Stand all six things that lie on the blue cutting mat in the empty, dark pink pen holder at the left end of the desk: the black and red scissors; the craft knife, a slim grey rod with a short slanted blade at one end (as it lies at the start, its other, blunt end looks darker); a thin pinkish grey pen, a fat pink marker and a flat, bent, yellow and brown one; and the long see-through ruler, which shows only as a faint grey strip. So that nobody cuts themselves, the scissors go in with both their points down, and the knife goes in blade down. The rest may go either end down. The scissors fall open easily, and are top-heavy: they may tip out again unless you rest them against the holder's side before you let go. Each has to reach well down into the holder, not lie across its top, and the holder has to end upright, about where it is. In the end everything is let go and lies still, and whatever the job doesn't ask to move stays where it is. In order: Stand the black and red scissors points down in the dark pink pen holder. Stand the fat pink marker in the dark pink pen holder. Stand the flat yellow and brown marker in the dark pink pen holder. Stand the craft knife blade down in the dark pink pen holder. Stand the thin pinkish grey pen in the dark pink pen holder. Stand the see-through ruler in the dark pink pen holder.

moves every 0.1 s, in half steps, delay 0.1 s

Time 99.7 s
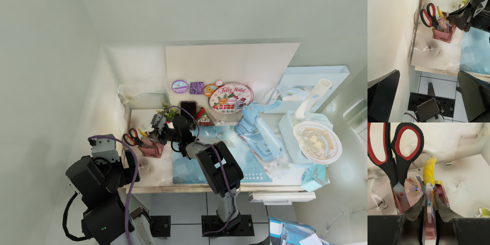C559 R454719367406521529529498596009 L444661310487556582599501516087

R498494502
R500494502
R498494502
R500496502
R500494502
R500494502
R498496502
R498496502
R500496502
R500496502
R498496502
R498496502
R498496502
R500496502502500502516
R498496502502500502516
R498496500502500502514
hold
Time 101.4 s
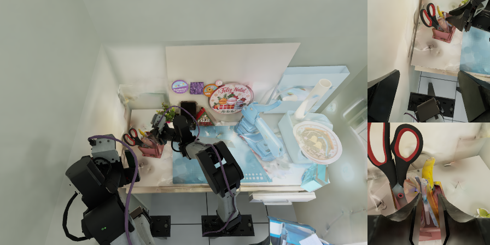C559 R454718367406519529529496596024 L444661310487556582599501516087

hold
R500504498
R500504498
R526494488
R553484480
R577476470498500498533
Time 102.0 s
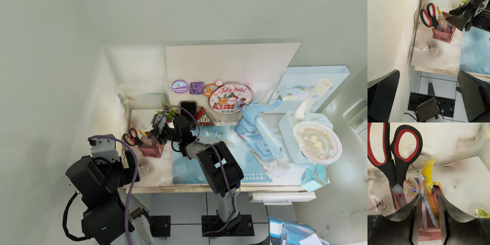C559 R456719367407520530530498595024 L444661310487556582599501516087

R584454463502498500533
R579446458504496501520
R579464451501494496527
R583486449494492493526
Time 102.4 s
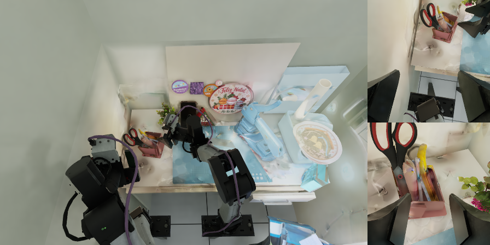C559 R470711365407518533532495594067 L444661310487556582599501516087

R583500449492492490516
R581510449488492476500
R577516450483490463500
R574520455481490453500
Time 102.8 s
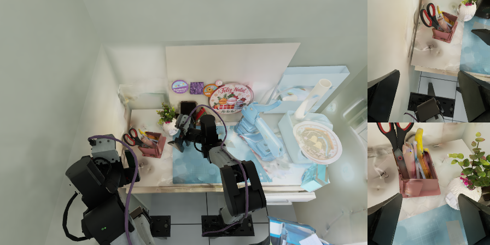C559 R484712362410527533533494594082 L444661310487556582599501516087

R572516463480490449500
R576526462479492445500
R581536461477494442500
R585542467474496440500
